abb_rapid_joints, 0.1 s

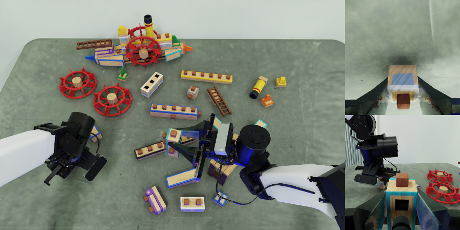R joints 27 97 32 66 -48 -4, 301 -11 174, 27 96 -2, 96 -27 5, 31. L joints -15 94 51 -37 -26 107, 308 301 26, 23 38 -89, -87 49 -1, 31. Camera -7 -8 715, 57 0 -82, 1 -100 0
T_ROB_R: MoveAbsJ [26.9,96.9,32.3,65.8,-48.0,-4.0], vmax, fine, tool0;
T_ROB_R: g_MoveTo 31.3;
T_ROB_L: MoveAbsJ [-14.9,93.9,51.0,-37.2,-26.3,107.0], vmax, fine, tool0;
T_ROB_L: g_MoveTo 31.1;

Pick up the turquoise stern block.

T_ROB_R: g_MoveTo 0.0;
T_ROB_L: MoveAbsJ [-15.2,94.8,50.0,-35.2,-27.0,107.1], vmax, fine, tool0;
T_ROB_L: g_MoveTo 0.0;
